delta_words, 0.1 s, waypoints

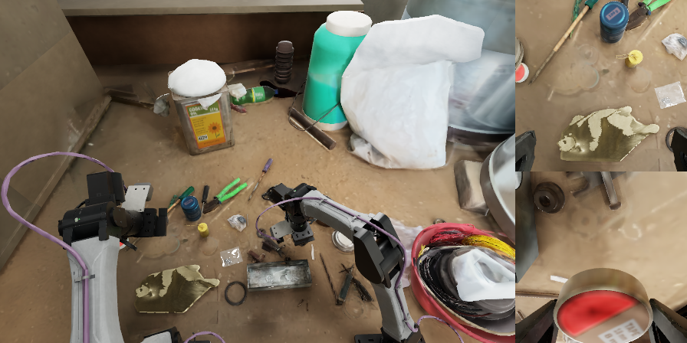R 146 835 399, 15 99 0, -25 4 97, 58. L -296 596 324, -1 88 48, 100 0 3, 90. Camera 916, 0 77 64, 100 1 0

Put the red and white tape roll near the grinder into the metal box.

R left 9 up 16 near 15 tipaway 2 cw 18 tipleft 1 close 7
